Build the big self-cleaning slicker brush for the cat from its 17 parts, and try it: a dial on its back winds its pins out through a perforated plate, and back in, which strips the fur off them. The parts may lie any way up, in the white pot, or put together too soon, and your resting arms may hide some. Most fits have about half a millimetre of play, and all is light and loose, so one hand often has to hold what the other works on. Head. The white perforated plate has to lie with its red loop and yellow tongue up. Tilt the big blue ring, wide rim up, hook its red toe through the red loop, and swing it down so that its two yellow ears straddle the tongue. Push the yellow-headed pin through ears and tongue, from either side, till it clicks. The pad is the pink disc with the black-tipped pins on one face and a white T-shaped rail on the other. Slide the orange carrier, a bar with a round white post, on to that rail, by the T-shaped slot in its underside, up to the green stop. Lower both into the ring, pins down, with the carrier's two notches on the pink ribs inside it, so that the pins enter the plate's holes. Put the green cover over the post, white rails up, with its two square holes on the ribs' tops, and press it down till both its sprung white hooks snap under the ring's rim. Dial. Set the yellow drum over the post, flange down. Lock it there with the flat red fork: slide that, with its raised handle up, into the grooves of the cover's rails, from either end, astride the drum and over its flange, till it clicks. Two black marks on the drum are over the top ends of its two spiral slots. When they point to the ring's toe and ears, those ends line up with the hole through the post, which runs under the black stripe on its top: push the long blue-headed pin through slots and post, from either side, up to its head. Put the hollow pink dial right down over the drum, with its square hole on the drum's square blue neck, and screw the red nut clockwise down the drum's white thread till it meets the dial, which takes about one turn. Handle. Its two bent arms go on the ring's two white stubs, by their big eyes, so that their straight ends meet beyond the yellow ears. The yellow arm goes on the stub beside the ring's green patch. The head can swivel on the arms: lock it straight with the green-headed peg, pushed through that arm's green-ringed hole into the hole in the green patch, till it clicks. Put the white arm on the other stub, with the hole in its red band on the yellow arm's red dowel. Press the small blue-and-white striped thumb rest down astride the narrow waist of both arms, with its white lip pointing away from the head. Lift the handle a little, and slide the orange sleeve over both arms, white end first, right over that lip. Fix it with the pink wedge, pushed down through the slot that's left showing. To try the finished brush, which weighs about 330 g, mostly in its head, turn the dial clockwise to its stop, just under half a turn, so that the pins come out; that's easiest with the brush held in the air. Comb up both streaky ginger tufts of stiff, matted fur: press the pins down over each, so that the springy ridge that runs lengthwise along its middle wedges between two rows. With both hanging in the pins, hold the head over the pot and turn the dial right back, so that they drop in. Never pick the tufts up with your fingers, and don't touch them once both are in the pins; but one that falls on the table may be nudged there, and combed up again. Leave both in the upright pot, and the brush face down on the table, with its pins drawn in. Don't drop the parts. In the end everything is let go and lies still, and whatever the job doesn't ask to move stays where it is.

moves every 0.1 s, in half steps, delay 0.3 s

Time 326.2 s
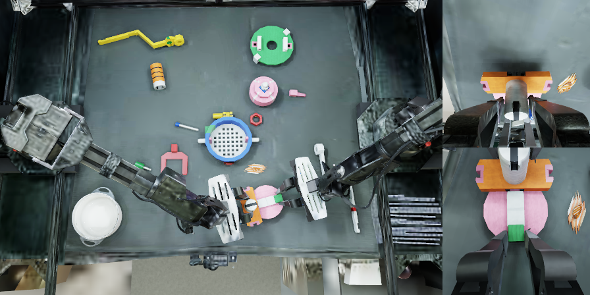C576 R541742274453588488476500597019 L522734268549586513526500404029

R510520507503500495490 L500494500
R511522505505498493490 L499494497
R515526506503498492490 L500494500
R511522505503500492490 L500494500
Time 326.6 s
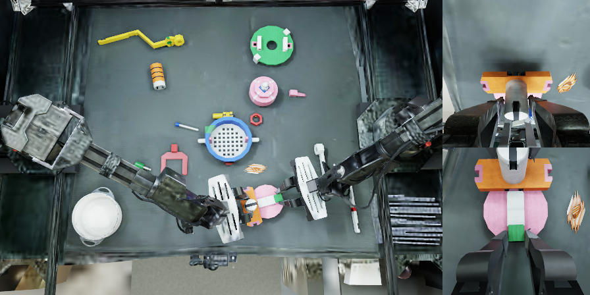C576 R541742274453587489476500597019 L522734268549586513526500404029

R511522505505500493490 L500494500
R511520505503500495490 L500494500
R508520506503500495490 L500494500
R511522505503500495490 L500494500
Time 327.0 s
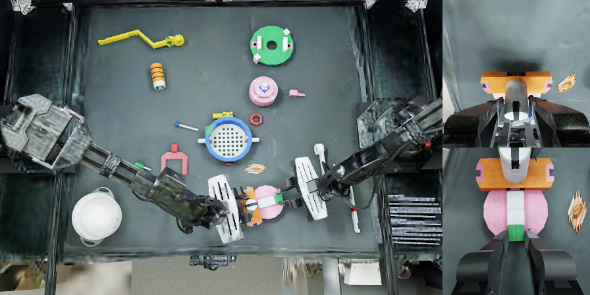C576 R541742274454588488475500597019 L522734268549586513526500404029

R510522507505500493490 L500494500
R513522506505500493490 L499494497
R511522505503500492490 L500494500
R513524506503500492490 L499494502
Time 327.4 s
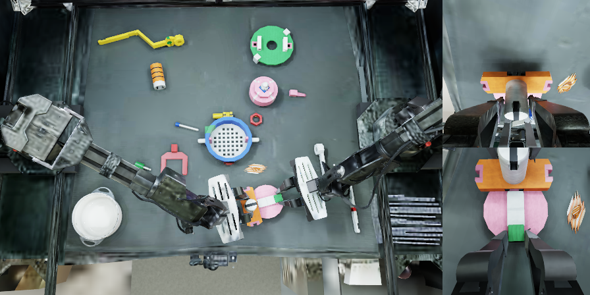C576 R541742274453588488476500597019 L522734268549586513526500404029

R509520504503500495490 L500494500
R509522504503500495490 L500494500
R508520506503500495490 L498494499
R511522505505500493490 L499494497
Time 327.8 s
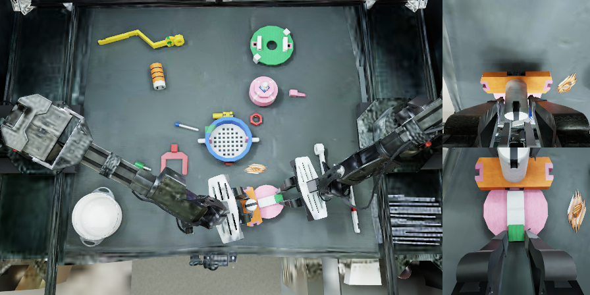C576 R541742274454588488476500597019 L522734268549586513526500404029

R513522506505500493490 L500494500
R511522505505498493490 L499490502
R511522505503498495490 L499488504499498502490
R511520505503500495490 L499488502
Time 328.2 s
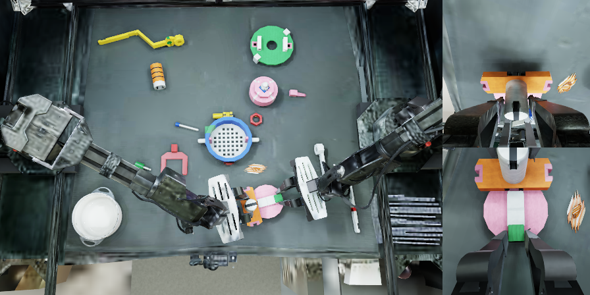C576 R541742274453588489476500597019 L522734268549586513526500404029

R511522505502500494490 L501490503
R513524506503500492490 L506488499
R511522505503500492490 L504490498
R513522506505500493490 L507488497
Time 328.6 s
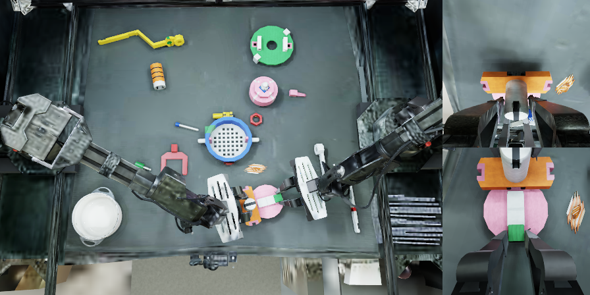C576 R541742274453588488476500597019 L521734269548587514527500404029

R510520507503500495490 L506492499
R512522508505500493490 L506492499
R510522507503500495490 L507490497
R511520505503500495490 L505490496
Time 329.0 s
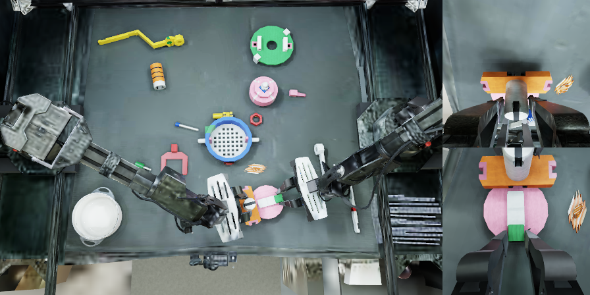C576 R541742274453588488475500597019 L521734269548587514527500404029

R511522505505500493490 L505490496
R513522506503500492490 L505490496
R511522505505500493490 L505492496
R511522505503500495490 L505490496
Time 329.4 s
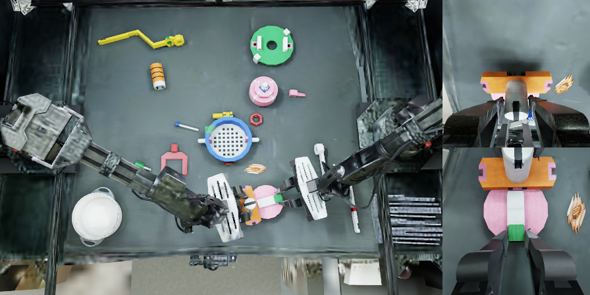C576 R541742274453588488476500597019 L521734269548587514527500404029

R510520507503500495490 L505490496
R511522505505498493490 L506490499
R512522508505500493490 L502492497
R510522507503500495490 L502492497
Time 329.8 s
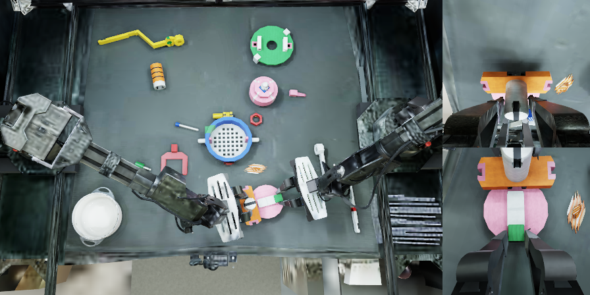C576 R541742274453588488476500597019 L521734269548587514527500404029

R511522505502500494490 L503496499
R513522506505500493490 L501496498
R513522506505500493490 L501496498
R511520505505500493490 L501496498
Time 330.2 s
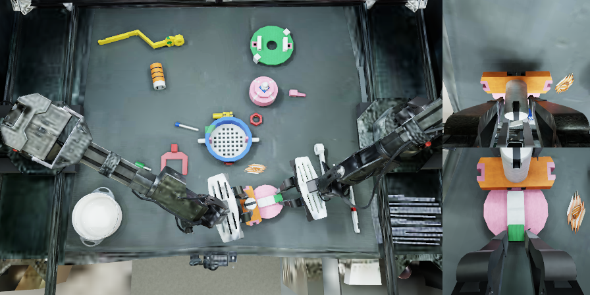C576 R541742274453587488475500597019 L521734269548587514527500404029

R513524506505498493490 L501496498
R514524505505498493490 L502494497
R511522505505500493490 L502494497
R511522505502500494490 L501496498
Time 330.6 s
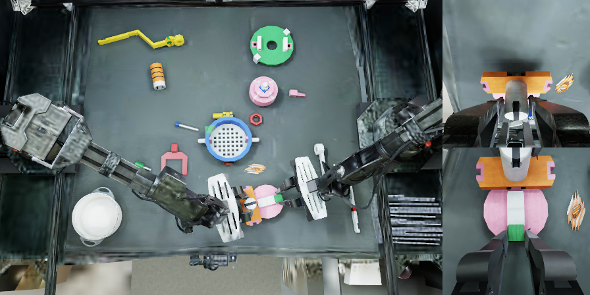C576 R541742274453588489476500597019 L521734269548587514527500404029

R509520504502500494490
R511522505505500493490
R513524506505500493490
R512522508505500493490
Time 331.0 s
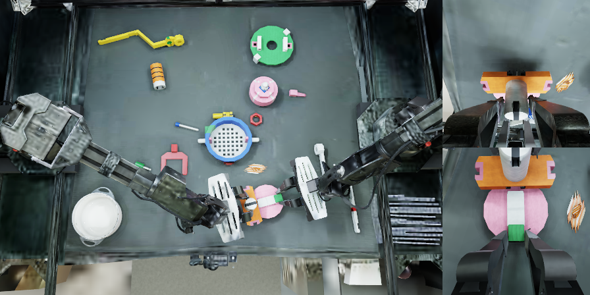C576 R541742274453588488476500597019 L522733269549586513527500404029

R511522505503498495490
R510522507503500495490
R511522505505500493490
R513522506505500493490
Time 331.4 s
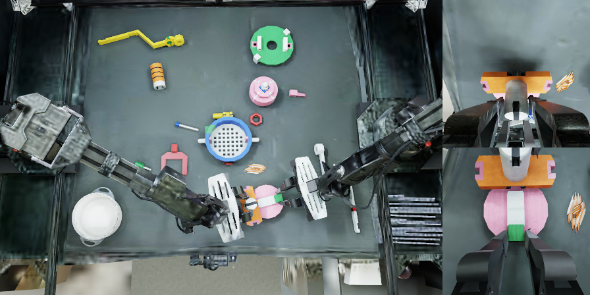C576 R541742274453588488476500597019 L522733269549586513527500404029

R512524508503500492490
R511522505505500493490
R511522505505500493490
R511522505503500495490
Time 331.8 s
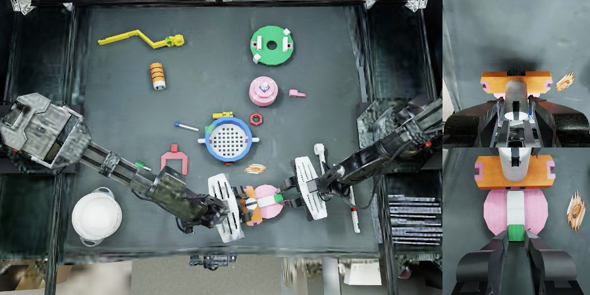C576 R541742274453588488476500597019 L522733269549586513527500404029

R509520504
R512522504503498495490
R511522505503498492490
R513524506503500492490
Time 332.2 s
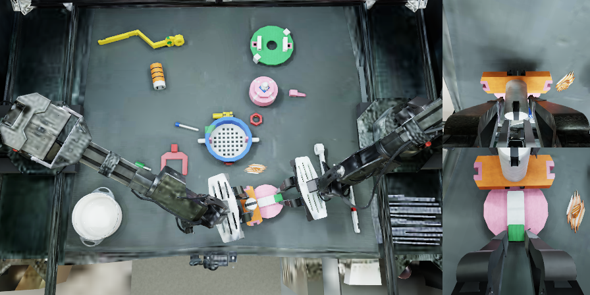C576 R541742274453588489476500597019 L522733269549586513527500404029

R513524506503500492490
R511520505503500495490
R511522505503500495490
R511522505503500495490 L496504499
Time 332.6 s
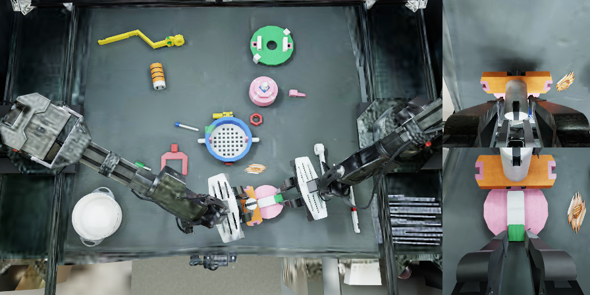C576 R541742274454588488475500597019 L522733269549586513527500404029

R512522508505500493490 L496504499
R513524506503500492490 L494508498
R513524506503500492490 L494510498
R513524506505500493490 L496512499
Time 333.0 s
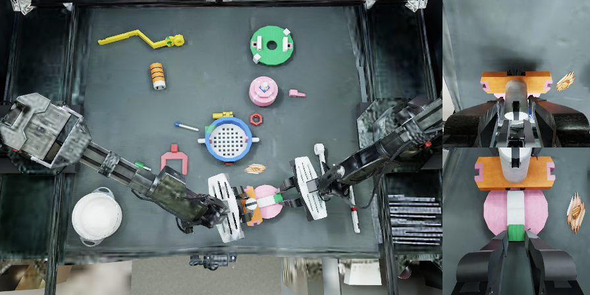C576 R541742274453587488475500597019 L522733269549586513527499404029

R510522507505500493490 L496514499
R511522505505500493490 L496512499
R511522505503500495490 L494512498
R511520505503500495490 L496512499
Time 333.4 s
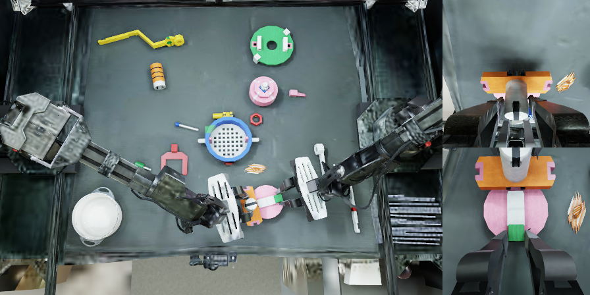C576 R541742274453588488475500597019 L522733269549586513527499404029

R511522505505500493490 L494512501
R513522506505498493490 L494512501
R511522505505498493490 L493512503
R511522505502500494490 L494514501
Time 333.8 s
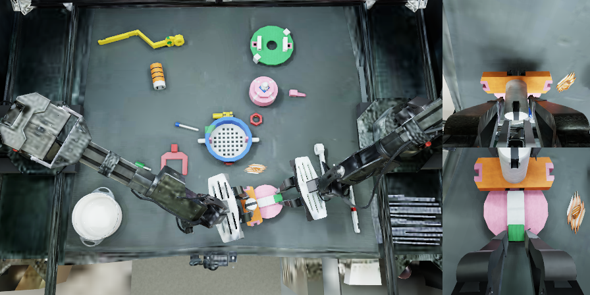C576 R541742274453588488476500597019 L522733269550586513527499404029

R511522505502500494490 L496510499
R512524508505500493490 L496512499
R513522506505500493490 L496512499
R512522508505500493490 L493514500
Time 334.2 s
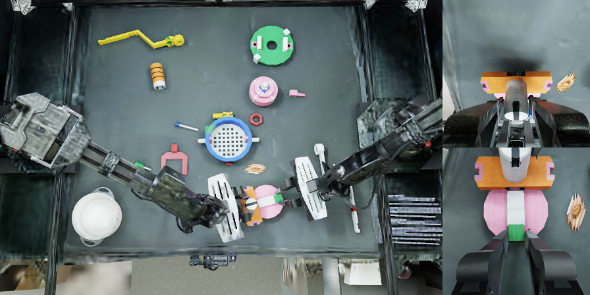C576 R541742274453588488475500597019 L522733269550586513527499404029

R510522507505500493490 L494510501
R510522507503500495490 L496510499
R511522505503500495490 L497510501
R511522505505500493490 L496510499
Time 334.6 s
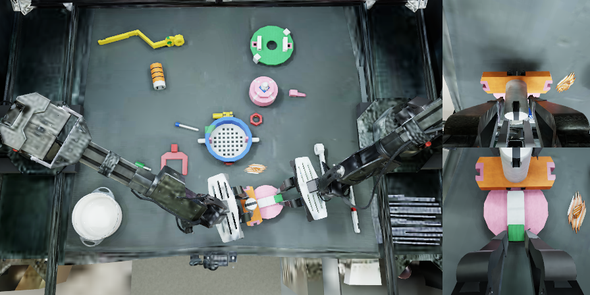C576 R541742274453588488475500597019 L522734269549586513527499404029

R514524507503500492490 L494512501
R513522506503500492490 L496512499
R511522505505498493490 L497508501
R511520505503500495490 L498508499
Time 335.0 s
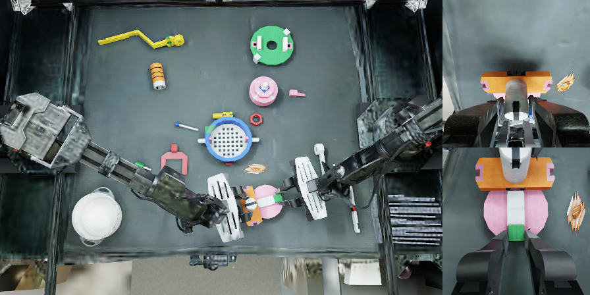C576 R541742274453588488476500597019 L521734269549586513527499404029

R509520504503500495490 L497508498
R511522505505500493490 L497508501
R511522505505500493490 L497508501
R511522505503498495490 L497508501
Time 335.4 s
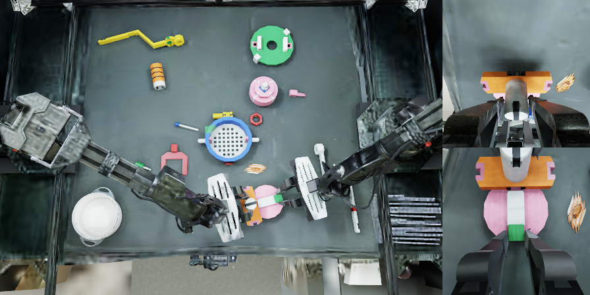C576 R541742274453588488476500597019 L521734269549586513527499404029

R511522505503498495490 L497508501
R511522505505500493490 L497506501
R514524507503500492490 L497508501
R511522505503500492490 L497508501
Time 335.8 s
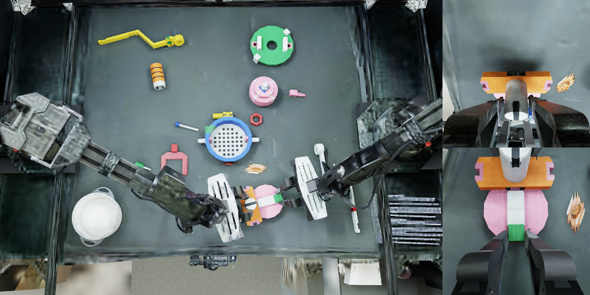C576 R541742274453587488475500597019 L521734269549586513527499404029

R511522505505500493490 L496510499
R510522507503500495490 L496510499
R509520504 L497508501
R511522505505500493490 L497508501
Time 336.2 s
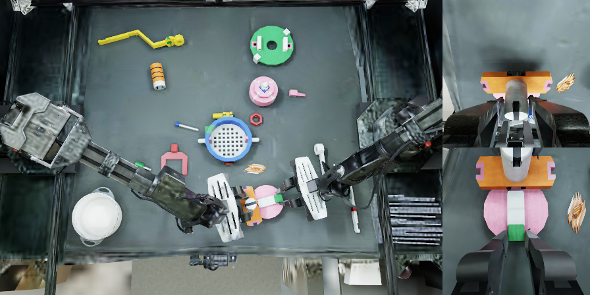C576 R541742274454588488475500597019 L521734269549586513527499404029

R513524506503500492490 L497510501
R511522505503500495490 L497508498
R511520505503500495490 L496510499
R513522506505498493490 L497508501
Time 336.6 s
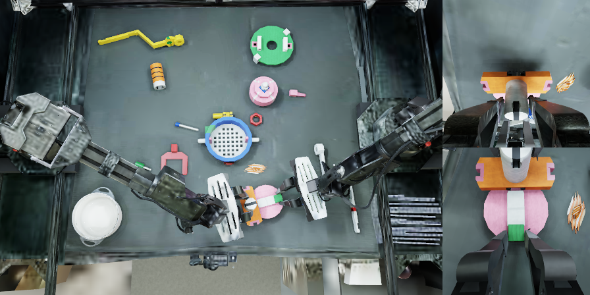C576 R541742274453588488476500597019 L521734269549586513527499404029

R514524507505498493490 L496510499
R513522506505500493490 L497510501
R513524506503500492490 L497508501
R513522506503500492490 L496510502
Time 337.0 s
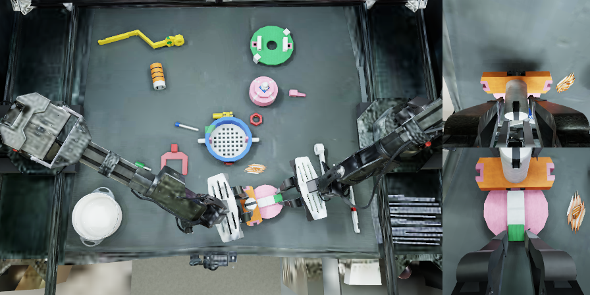C576 R541742274453588488475500597019 L521734269549586513527499404029

R511522505503500495490 L496508499
R511522505503500495490 L497510501
R511522505505500493490 L497510501
R513522506505500493490 L497508501
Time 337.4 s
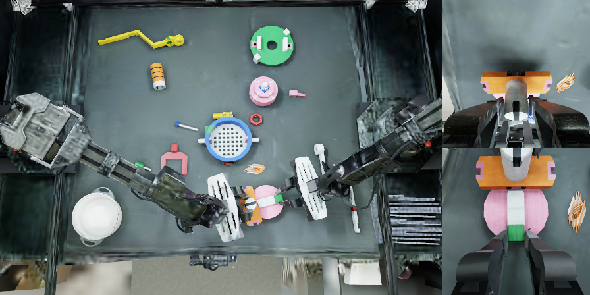C576 R541742274453588488476500597019 L521734269549586513527499404029

R511522505505500493490 L497508501
R511522505503498495490 L497510501
R513524506505498493490 L496510499
R513522506505498493490 L496508499
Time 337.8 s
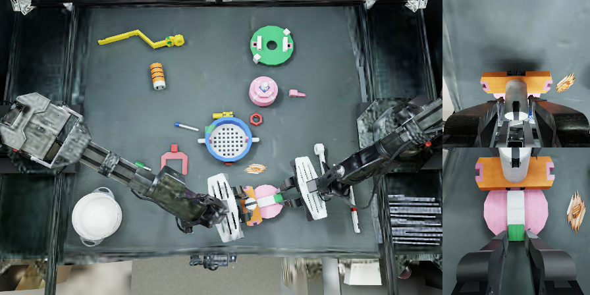C576 R541742274453588488476500597019 L521734269549586513527499404029

R513524506505500493490 L497508501
R513522506503500492490 L497508501
R513522506505500493490 L497508498
R512522508505500493490 L497508501
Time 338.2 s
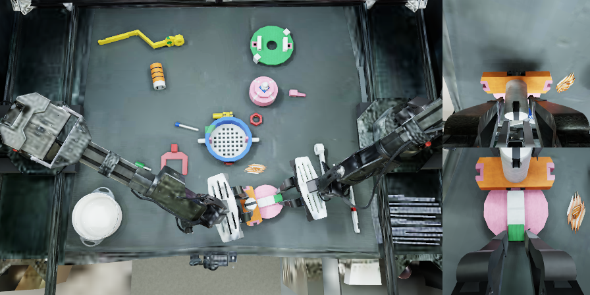C576 R541742274453588488475500597019 L521734269549586513527499404029

R511520505503500495490 L497508501
R511522505502500494490 L497508501
R511522505502500494490 L497512501
R511522505505500493490 L497516501
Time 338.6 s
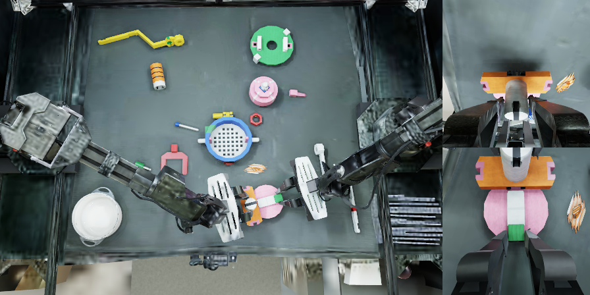C576 R541742274453588488475500597019 L521734269549586513527499404029

R513522506505500493490 L496520499
R513522506505500493490 L496522499
R510522507503500495490 L496522502
R511522505503500495490 L496518499
